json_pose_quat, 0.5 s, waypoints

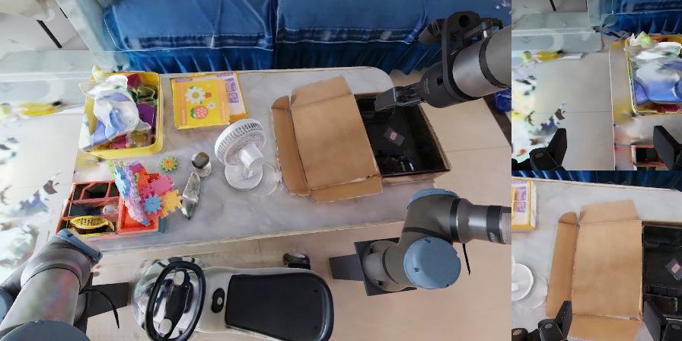R 333 -381 410, 40 1 -92, 8 -100 3, 75. L 375 555 437, 50 2 -86, 1 -100 -1, 88. Camera 33 -14 827, 37 -11 -92, -11 -99 7
{"right": {"position": [0.333, -0.381, 0.410], "rotation": [0.006, 0.978, 0.043, 0.202], "gripper": 0.075}, "left": {"position": [0.375, 0.555, 0.437], "rotation": [0.008, -0.966, -0.005, -0.260], "gripper": 0.088}}

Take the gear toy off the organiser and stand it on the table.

{"right": {"position": [0.299, -0.226, 0.393], "rotation": [-0.001, 0.984, 0.089, 0.156], "gripper": 0.063}}
